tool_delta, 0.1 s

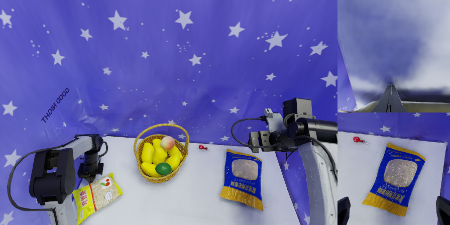R 344 534 365, -1 89 46, 100 -1 3, 98. L -372 827 352, -20 93 -31, 96 25 12, 0. Camera 842, 0 71 70, 100 0 0

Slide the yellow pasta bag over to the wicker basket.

R500500500 L483501497493499501500
